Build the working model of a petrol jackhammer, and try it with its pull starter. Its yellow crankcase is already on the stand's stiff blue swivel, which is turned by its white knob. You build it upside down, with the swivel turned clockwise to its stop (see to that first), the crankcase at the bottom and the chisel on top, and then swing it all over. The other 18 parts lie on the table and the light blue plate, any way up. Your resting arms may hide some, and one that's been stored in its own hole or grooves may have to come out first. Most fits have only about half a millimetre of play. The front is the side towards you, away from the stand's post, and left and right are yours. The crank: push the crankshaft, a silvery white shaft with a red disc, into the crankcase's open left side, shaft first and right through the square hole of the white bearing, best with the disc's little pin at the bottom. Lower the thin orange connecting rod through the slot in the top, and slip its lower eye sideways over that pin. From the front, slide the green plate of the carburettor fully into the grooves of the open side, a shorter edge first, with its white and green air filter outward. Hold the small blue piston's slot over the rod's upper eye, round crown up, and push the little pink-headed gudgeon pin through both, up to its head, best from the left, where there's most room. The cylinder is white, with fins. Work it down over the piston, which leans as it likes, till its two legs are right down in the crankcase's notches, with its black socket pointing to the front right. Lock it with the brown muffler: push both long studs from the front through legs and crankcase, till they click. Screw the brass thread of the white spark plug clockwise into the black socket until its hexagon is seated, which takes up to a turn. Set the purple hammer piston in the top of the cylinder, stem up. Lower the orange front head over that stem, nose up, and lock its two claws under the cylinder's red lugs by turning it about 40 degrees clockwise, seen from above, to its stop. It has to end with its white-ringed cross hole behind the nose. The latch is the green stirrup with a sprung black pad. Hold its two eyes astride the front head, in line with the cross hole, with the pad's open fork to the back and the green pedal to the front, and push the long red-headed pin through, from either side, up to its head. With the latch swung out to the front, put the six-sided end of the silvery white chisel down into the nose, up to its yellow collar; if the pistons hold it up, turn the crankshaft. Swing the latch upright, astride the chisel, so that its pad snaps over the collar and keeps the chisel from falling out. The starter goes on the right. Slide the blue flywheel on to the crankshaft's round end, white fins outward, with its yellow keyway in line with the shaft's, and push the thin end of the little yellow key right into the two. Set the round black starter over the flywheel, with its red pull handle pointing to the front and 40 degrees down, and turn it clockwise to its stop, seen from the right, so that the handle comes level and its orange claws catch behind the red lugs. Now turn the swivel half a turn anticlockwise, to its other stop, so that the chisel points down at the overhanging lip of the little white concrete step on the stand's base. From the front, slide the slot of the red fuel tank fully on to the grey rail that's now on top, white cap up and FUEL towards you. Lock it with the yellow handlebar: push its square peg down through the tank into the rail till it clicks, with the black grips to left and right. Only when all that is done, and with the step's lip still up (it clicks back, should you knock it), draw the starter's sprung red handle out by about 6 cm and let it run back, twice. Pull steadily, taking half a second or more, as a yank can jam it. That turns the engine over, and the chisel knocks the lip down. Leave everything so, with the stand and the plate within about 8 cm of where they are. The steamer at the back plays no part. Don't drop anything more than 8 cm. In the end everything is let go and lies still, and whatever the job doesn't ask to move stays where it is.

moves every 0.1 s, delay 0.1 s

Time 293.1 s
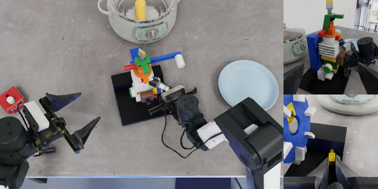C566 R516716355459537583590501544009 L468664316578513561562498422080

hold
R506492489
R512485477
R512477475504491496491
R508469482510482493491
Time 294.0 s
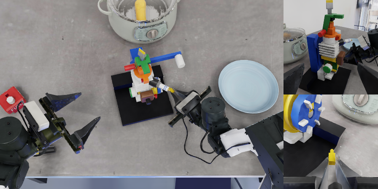C566 R525708347441536572568475569009 L468664316578513561562498422080

R495470505531469489491
R495472504533470490491
R494473504535472490491
R494473503536473491491
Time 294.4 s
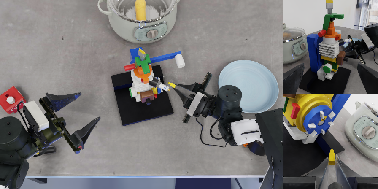C566 R526702349424525560541447574009 L468664316578513561562498422080

R493476502537475492491
R493479501537476492491
R495482500538476493491
R497484499538477493491
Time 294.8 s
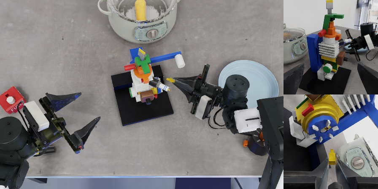C566 R524697351411513543514418555009 L468664316578513561562498422080

R499488496538478494491
R500491494538479495491
R500494492535481496491
R499495492531483497491
